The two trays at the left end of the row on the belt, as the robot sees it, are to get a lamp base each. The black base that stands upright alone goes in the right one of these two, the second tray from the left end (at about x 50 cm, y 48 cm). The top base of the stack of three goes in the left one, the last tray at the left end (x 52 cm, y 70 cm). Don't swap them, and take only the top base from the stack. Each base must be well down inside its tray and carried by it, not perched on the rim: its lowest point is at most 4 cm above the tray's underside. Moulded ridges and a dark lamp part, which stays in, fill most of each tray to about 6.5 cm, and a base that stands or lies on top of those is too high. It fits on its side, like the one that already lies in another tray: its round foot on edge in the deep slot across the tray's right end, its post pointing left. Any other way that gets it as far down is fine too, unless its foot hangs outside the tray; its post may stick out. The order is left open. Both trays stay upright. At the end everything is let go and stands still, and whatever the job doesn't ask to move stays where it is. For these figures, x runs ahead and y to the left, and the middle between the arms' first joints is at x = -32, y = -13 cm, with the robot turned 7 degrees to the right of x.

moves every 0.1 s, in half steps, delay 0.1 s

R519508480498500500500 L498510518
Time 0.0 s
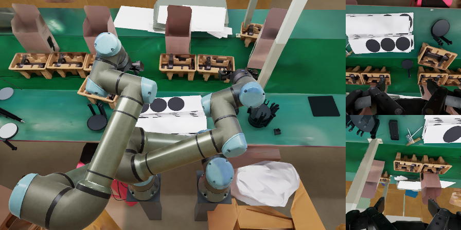C559 R564701426506554584400505504088 L450707430501589546400500503088

R530510468500500500500 L498510518
R549514452499502498500 L497518530
R538506460502500499500 L498510518
R535506465 L494528550494498499500
R529502472 L491542574490496498500
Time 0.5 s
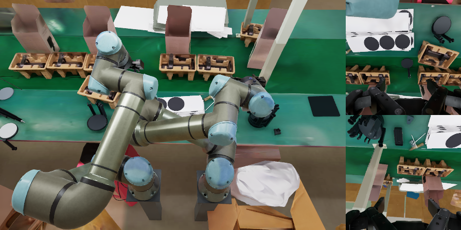C559 R571704418506554584400505504088 L450710436502589546400501502088

R531508473 L486558608482492496500
R533506475 L486560612480490497500
R520504484 L486562618478488497500
R510500494 L487564616480488497500
L485562616480488497460
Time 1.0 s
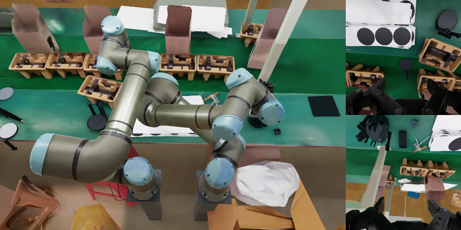C559 R577705414506554584400505504088 L446724461501595531400503494088

L485562616480488497460
L485564614478490497460
L487564614478488497465
L485564616478488499479
L485564616480488499490
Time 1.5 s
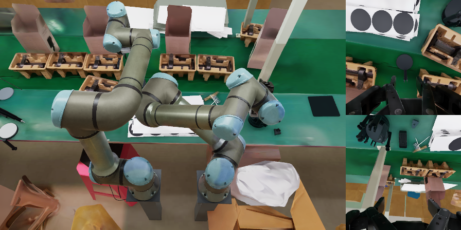C559 R577705414506554584400505504087 L443739488501599515401503484037

L486574608480488499500
L488584600480488499500
L490598578484490500500
L492604558487494501500
L495590530494498501500
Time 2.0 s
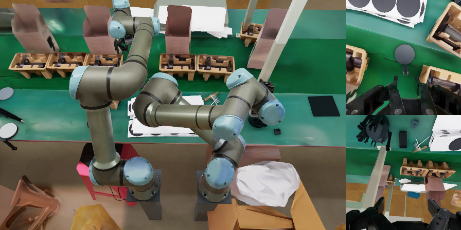C559 R577705414506554584400505504088 L440759508500600501403500476036

L498570516
L497538503
L500518500
hold
hold
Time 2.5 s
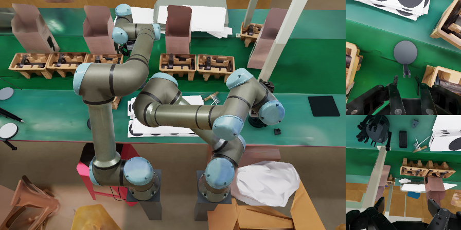C559 R577705414506554584400505504088 L440767510500600500403500476036

hold
L498518500
L494536499499500498500
L493558496497502495500
L493566496496502493500
L497560497
L499548498
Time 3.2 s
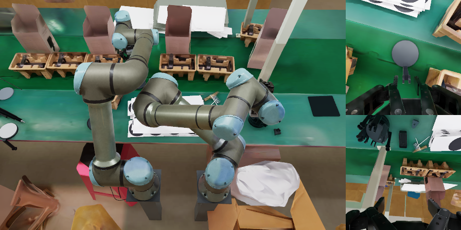C559 R577705414506554584400505504088 L439779509503600498403503477036

L500536498
L502534499
L502520500
L502508500
L500500500500500500464
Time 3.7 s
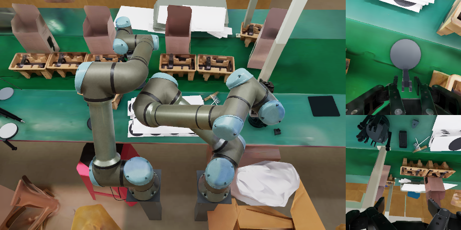C559 R577705414506554584400505504088 L439785509503600498403503477036

L500500500500500500464
L500500502500500500465
L500500502500500500480
L500500500500500500482
L500500500500500500482
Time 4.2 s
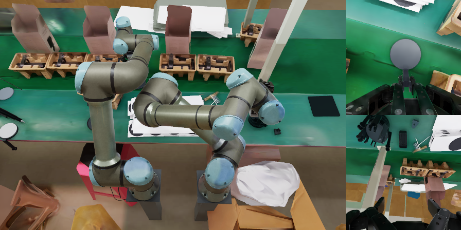C559 R577705414506554584400505504088 L439785509503600498403503477018

L500500500500500500482
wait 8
R500500490 L500500500500500500514
R500500482
R518500461
R529500447 L500500500500500500493
R555500415 L500500500500500500486
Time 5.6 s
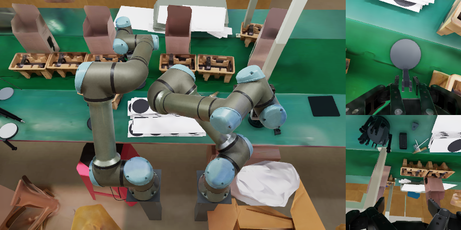C559 R579705408505554584400505504088 L439785509503600497403503477032

R571498392 L500500500500500500487
R586498375 L504492501502506500482
R585500376 L506484501502512500482
R579500392 L518484502500534500482
R574500405 L528488505500550500490
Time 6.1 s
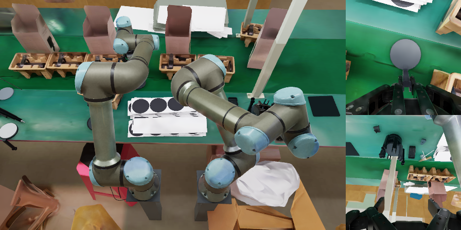C559 R597705381506554584400505504088 L440784509503600497401503485018

R556498437 L536494505500566500490
R540500460 L537500501502568500490
R528500478 L536498494500570500490
R530500478 L537498490500570500490
R532498479 L534494486500570500490
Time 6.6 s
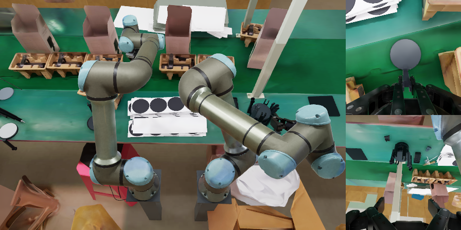C559 R607705371505553584400505504088 L449783509502600496408503538018

R531498481 L535496482502572500490
R533498481 L530496478502570500490
R533500483 L528496476502570500490
R535500484 L525494473500570500490
R534498486 L524494469500570500490
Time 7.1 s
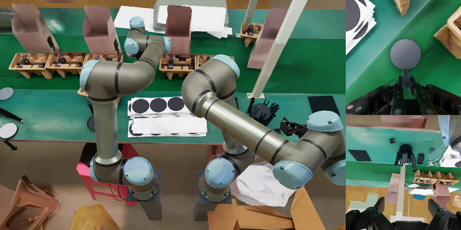C559 R615705367505553584400505504088 L455784503499600496443503582018

R534498486 L518494467500570500490
R534498486 L514496466502570499490
R534500486 L508496465502572499490
R536498488 L507496463502570500490
R535500490 L501496463500570500490
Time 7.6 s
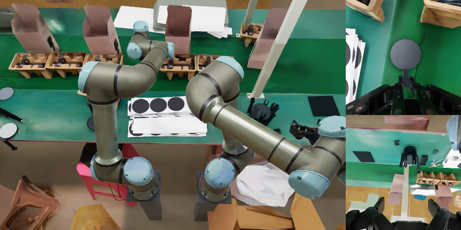C559 R623705364505553584400505504088 L458783495498600497496503600018

R537498490 L499494463500570500490
R537500490 L492496465500568500490
R537498490 L491494467502566500490
R535500492 L491498477502550500490
R537498492 L494498484502536500490
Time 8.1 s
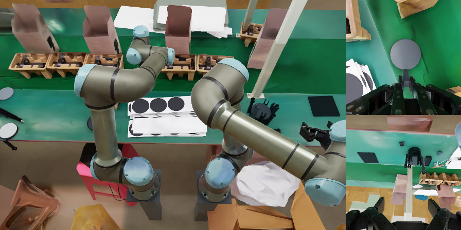C559 R631705362505553584400505504088 L457783487497600498547503588018

R524498495 L496506493500516500490
R511498498 L499510498500508500490
L500508500
L500504500
L500500500500500500516
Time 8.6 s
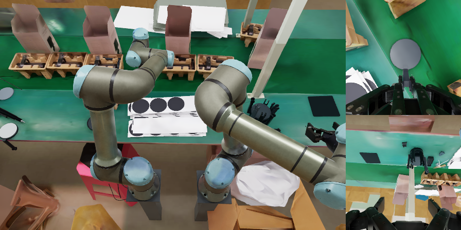C559 R634705361505553584400505504088 L457785486496600499553503585018

L500500500500500500516
L500500500500500500516
L500500500502500500509
hold
hold
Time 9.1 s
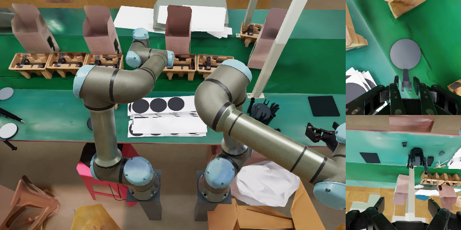C559 R634705361505554584400505504088 L457785486496600499553503585034

hold
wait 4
L500504502505500505500
L498508501507500512500
L498514500516500527500
L496518499520500536500
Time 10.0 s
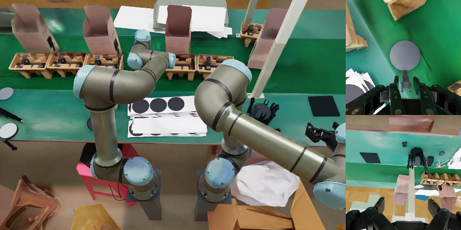C559 R634705361506554584400505504088 L456786487489599504553502585034

L498520500527502543500
L496522501528502546500
L496522499530502546500
L496522499528502546500
L496522499525502541500
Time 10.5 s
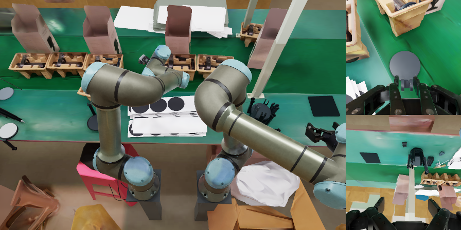C559 R634705361506554584400505504088 L456790487455586526553502585034

L498522500522500538500
L498516500514500526500
L499512498510500517500
L499508498504500507500
L499506498
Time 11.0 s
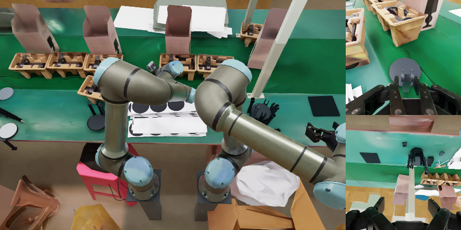C559 R634705361506554584400505504088 L455793487440571536553502585034

L498504500498500501466
L498502500498500500466
L498504500498500500467
L500504498500500500482
L500504498500500500483
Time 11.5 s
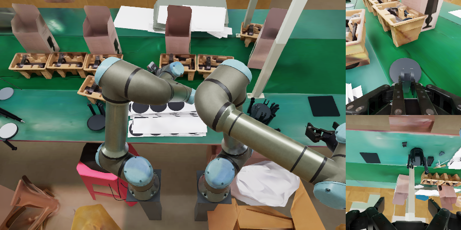C559 R634705361506554584400505504088 L455793487440571536553502585018

L500504500500500500483
L500504500
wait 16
L499490498
L499476498
L500452500
L501436502
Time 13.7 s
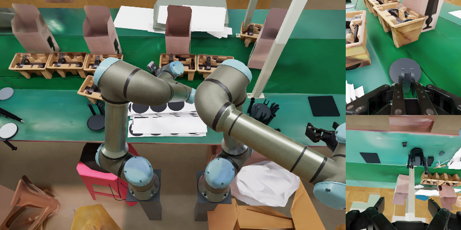C559 R634705361506554584400505504088 L455790487440571535553503585018

L500412502
L500396500
L500382502
L500384500
L500402500
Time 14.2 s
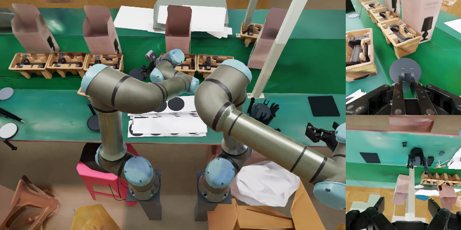C559 R634705361506554584400505504088 L455767487440571535553503585018

L500420500
L500456502
L500480502
hold
hold
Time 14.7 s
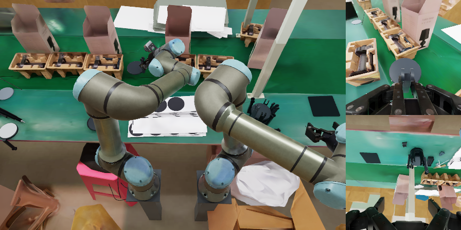C559 R634705361506554584400505504088 L455757487440571536553503585018

L482488506502496499490
L464478514507492498490
L441468523521470489490
L434466527536452480490
L433470529545436474490
L440478527547436476490
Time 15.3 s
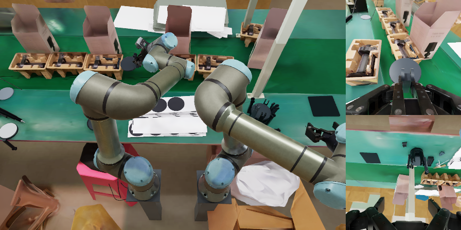C559 R634705361506554584400505504088 L443751492438571533528481594018

L444482526549434477490
L443484525548434479490
L443486525548434479490
L442488527548436479490
L440490527550436481490
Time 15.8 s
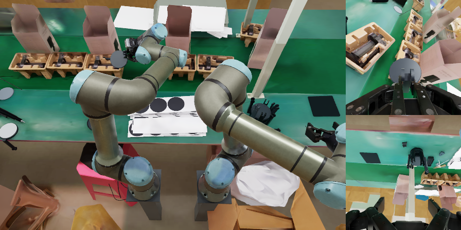C559 R634705361506554584400505504087 L430747497435571527474445579018

L440492527550436481490
L441496525551434483490
L439498524551436483490
L438500526551436483490
L438500526551436483490
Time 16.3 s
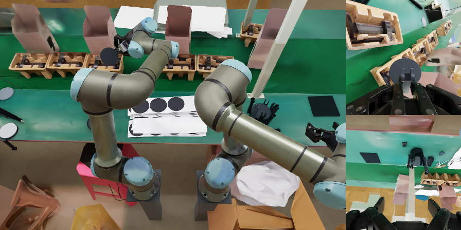C559 R634705361506554584400505504087 L416746503432570522435429528018

L438500526553436486490
L439502524552436488490
L437500524554436488490
L439500524554436488490
L437500522554436490490
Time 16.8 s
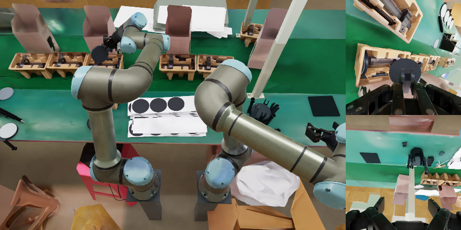C559 R634705361506554584400505504087 L402745509430570516430439462018

L439502522553436492490
L439504522555436493490
L439504522555436493490
L437506522555438493490
L437506522555438495490
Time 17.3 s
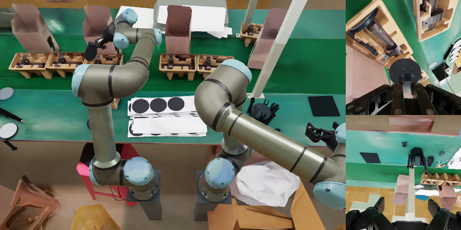C559 R634705361506554584400505504087 L388746514428568510461472412018

L426512525554440497490
L415514529552444498490
L417518527532464497490
L430516524515484499490
L462510513
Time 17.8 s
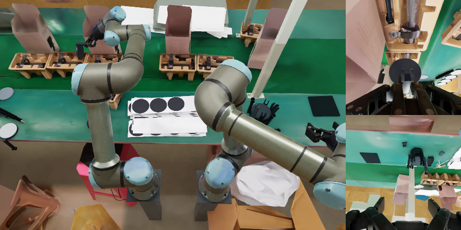C559 R634705361506554584400505504087 L371748520426567506494503400018

L485506505
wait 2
L501514504
L504528507500498500490
L504542507498496500490
L503546503
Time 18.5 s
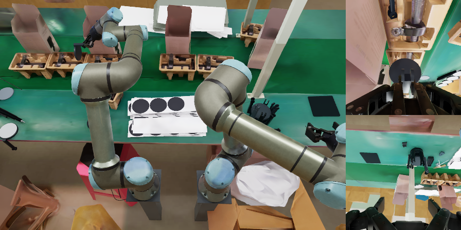C559 R634705361506554584400505504087 L370753522426567505496503400018

L501554502
L502562500
L502574500
L502578500
L502578500
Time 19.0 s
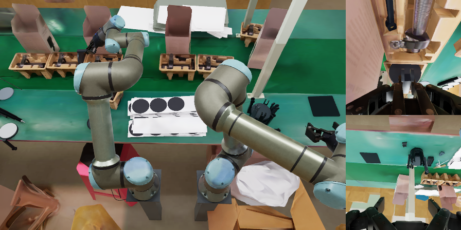C559 R634705361506554584400505504087 L370767522426567505496503400018

L502572500
L502554499
L502538499
L500526500
L500526500
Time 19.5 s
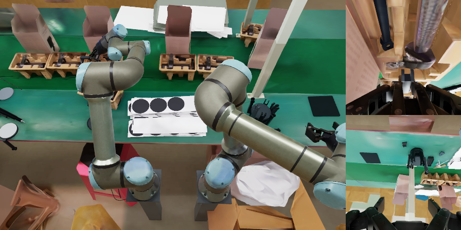C559 R634705361506554584400505504087 L370778522426567505496503400018

L500518500
L500510498
L500504500500500498518
L500502500500500498518
L500502500500500500518
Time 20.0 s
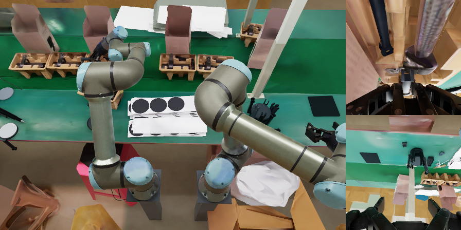C559 R634705361506554584400505504087 L370780522427568505496503400025

L500500498500500500511
hold
hold
hold
hold
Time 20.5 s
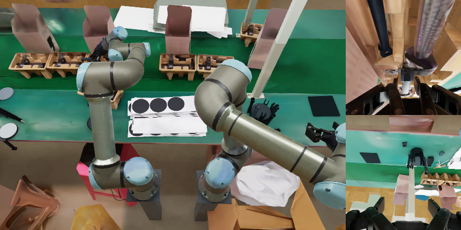C559 R634705361506554584400505504087 L370780522427568505496503400036

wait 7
L506478499
L513458499
L529420489496504499500
L540398479492506498500
L545406443474526490500
L541434413457542481500
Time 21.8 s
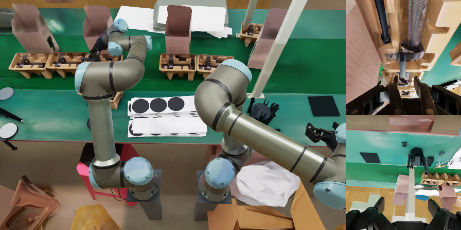C559 R634705361506554584400505504087 L376764517428570504492497400036

L536460393448558475500
L531470394448560475500
L530478394451564474500
L531478394453564474500
L531478394457566473492
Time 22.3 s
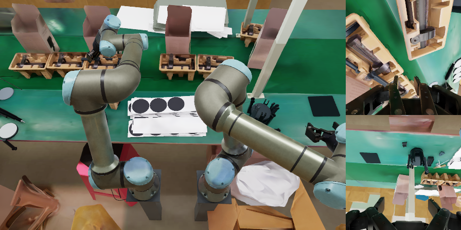C559 R634705361506554584400505504087 L384756493447584504443467425036

L531478394459568474492
L530476394463572473493
L530476394467574474500
L530478394472576473500
L531478394474576473500
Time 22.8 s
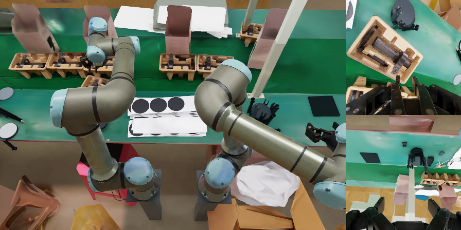C559 R634705361506554584400505504087 L391751468468595503407469479029

L531478394478576472500
L531476394480576473500
L530482394484578472500
L531486394488580472500
L528522400493568476500
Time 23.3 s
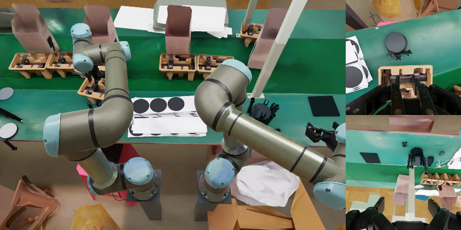C559 R634705361506554584400505504087 L399746444491600501410492542029

L527554406496556481500
L516574442498530489500
L508568473499512496500
L503542497
L500520498
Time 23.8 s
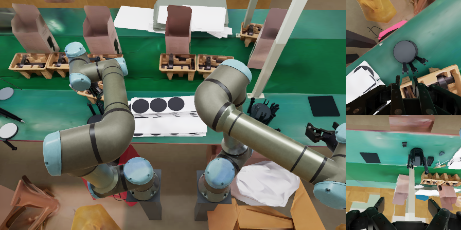C559 R634705361506554584400505504087 L402759431500600500422500562029

hold
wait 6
L498518500
L498538500498500501500
L497564497495500503500
L497576497495500503500
